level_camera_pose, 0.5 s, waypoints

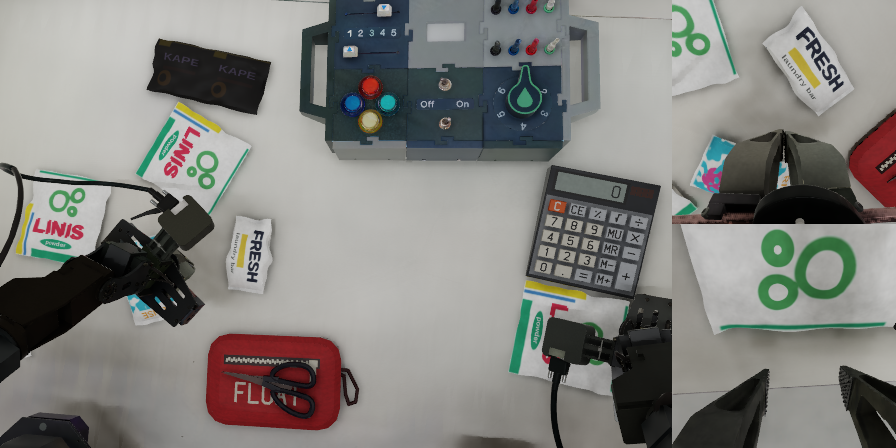R 298 809 -96, 30 95 -6, 22 -1 98, 45. L -310 785 17, 10 99 8, 68 -1 -73, 0. Camera 860, -13 99 10, 99 13 0
R574702226530595494522499598045 L422696254510599508568499427000

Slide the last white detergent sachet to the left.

R575707227531595495522498597045
